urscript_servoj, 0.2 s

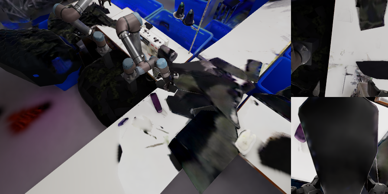R joints -9 -99 123 -136 -79 -24, 108 -782 238, 13 -41 -90, 95 31 0, 82. L joints 102 -118 103 -75 -107 95, 260 385 397, 4 -30 -95, 99 13 0, 88. Camera -502 -1123 1360, 30 34 -89, 74 -67 -1
servoj([-0.1494, -1.7250, 2.1464, -2.3809, -1.3805, -0.4233]) # right
rq_move(17) # right
servoj([1.7794, -2.0529, 1.8050, -1.3029, -1.8680, 1.6571]) # left
rq_move(0) # left

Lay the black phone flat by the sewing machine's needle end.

servoj([0.0177, -1.9674, 2.2007, -2.1864, -1.3817, -0.4217]) # right
rq_move(133) # right
